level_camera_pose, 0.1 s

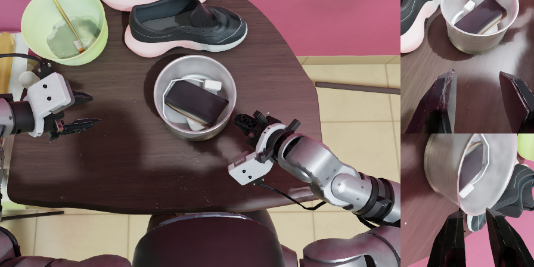R 76 588 137, -48 72 50, -59 -68 42, 20. L -194 549 151, 68 67 29, 40 -2 -92, 39. Camera 743, 0 98 19, 100 0 0
R519647284452572550441432542020 L452637288568567529540498408039

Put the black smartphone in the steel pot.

R519645284451572550441431542019 L452637288568567529540499408039
